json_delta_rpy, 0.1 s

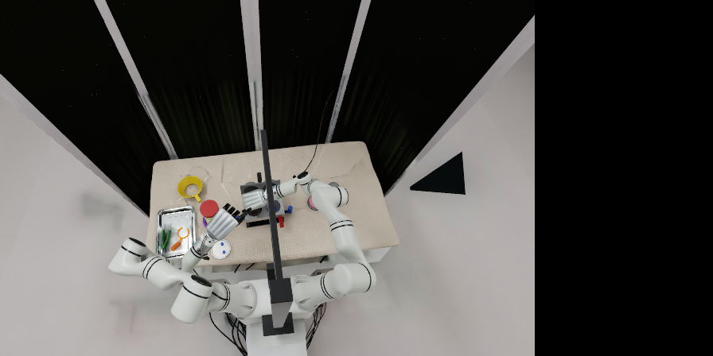R 416 54 120, 1 1 -100, -26 97 0, 58, tips -19 82 130, -34 129 151, -43 76 115, -55 77 96, -72 81 90. L 278 85 356, 38 -82 -43, 7 -44 89, 79, tips 14 73 137, 29 137 154, 28 82 89, 43 83 79, 60 85 70. Camera -151 24 1340, 51 -3 -86, -9 -100 -2

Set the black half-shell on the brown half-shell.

{"right": {"position": {"x": -0.7, "y": -0.1, "z": -1.0}, "grip": 0.69, "thumb": {"thumb_x": -1.0, "thumb_y": -3.1, "thumb_z": 3.0}, "index": {"index_x": 0.3, "index_y": 4.5, "index_z": 0.1}}, "left": {"grip": 0.80}}
